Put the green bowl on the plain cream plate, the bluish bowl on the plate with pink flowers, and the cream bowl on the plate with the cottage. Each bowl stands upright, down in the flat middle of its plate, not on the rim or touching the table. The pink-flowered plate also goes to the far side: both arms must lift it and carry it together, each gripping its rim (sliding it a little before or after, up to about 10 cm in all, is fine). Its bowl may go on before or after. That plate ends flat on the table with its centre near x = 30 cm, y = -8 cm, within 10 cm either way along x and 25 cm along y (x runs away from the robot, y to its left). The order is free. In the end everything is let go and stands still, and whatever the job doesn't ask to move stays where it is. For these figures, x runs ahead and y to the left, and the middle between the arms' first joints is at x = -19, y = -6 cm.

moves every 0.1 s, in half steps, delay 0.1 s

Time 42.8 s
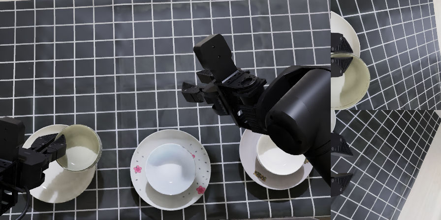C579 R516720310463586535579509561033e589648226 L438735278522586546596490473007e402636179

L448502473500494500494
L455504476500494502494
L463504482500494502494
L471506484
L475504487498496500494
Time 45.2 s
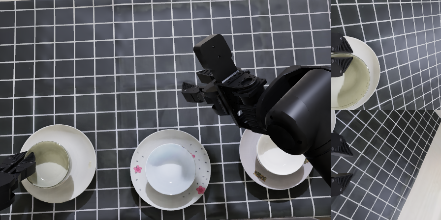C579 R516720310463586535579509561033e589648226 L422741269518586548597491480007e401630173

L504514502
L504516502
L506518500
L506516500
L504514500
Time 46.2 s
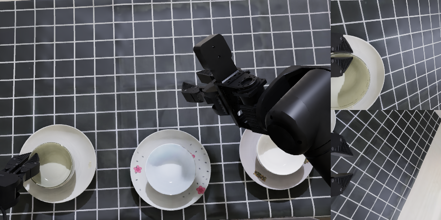C579 R516720310463586535579509561033e589648226 L422747270518586548598491480007e403634175

L504500500
L504500502
L504500500
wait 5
L502500500500498500529
L500502500500498500529
L500502500500500500523
L498502498500500500509
hold
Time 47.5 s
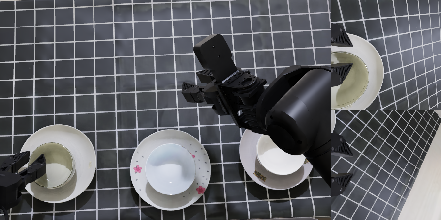C579 R516720310463586535579509561033e589648226 L423747270518586548598490480033e403634175

hold
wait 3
R507508486498504506500 L498476500
R512514469495508510500 L496450500
R523528449491514515500 L508448504502498496500
R525532441489518519500 L522460499500496492500
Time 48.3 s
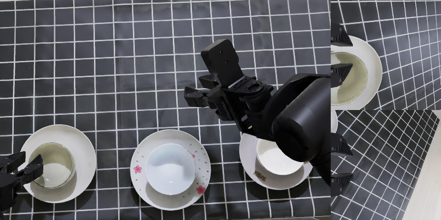C579 R518722305459584535581516557033e592648219 L422741270519586548598490481034e403632172

R529536436489518515500 L546472490497492484500
R525530443491516515500 L563474489499488480500
R517524451493514514500 L565480484499488480500
R521526453491514513500 L567484484499488478500
R521528453491514513500 L569488486499488478500
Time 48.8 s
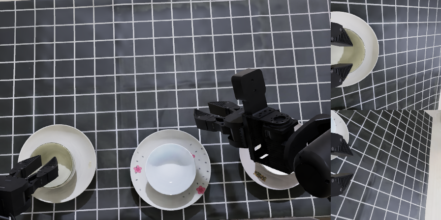C579 R523728293452581534584532543033e595645204 L436735266528583549596473491034e407631167

R521528453491514513500 L573490486499488478500
R521528451491512513500 L575494486499488478500
R521528453493514512500 L575500486499488478500
R521528453493514512500 L577502486497488478500
R512520463492508506500 L549502489497492484500
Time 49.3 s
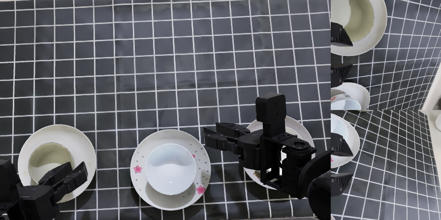C579 R527733283447577535584543533033e597642194 L453735263537578551590457500034e416633163

R512520467492508506500 L548508493499494486500
R512520467495512510500 L556514493499492486500
R516526461493512510500 L563514489497492484500
R512522465492510508500 L550510493499494488500
R511516477496508506500 L538514498500496492500
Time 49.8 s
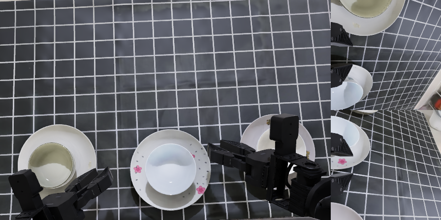C579 R530739275443574536582552522033e596640187 L467737260543573553584446507034e424636161

R505514480496506506500 L530516500e499510512
R503512484496504504500 L522514503500498496500e491508513
R503510488498504502500 L518512501
R503508490498504502500 L518510499
R503510488 L516508501500498498500
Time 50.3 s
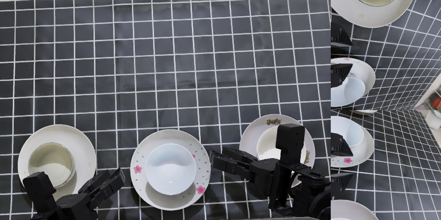C579 R531741271442573536581556518033e596639185 L473741260544573553582444509034e425638163

R504508492498504504500 L514508501
R502508492 L514508501500500496500e491504511
R502508492 L512506501e485504511
R502504494 L504504500
R500502496 L504500500
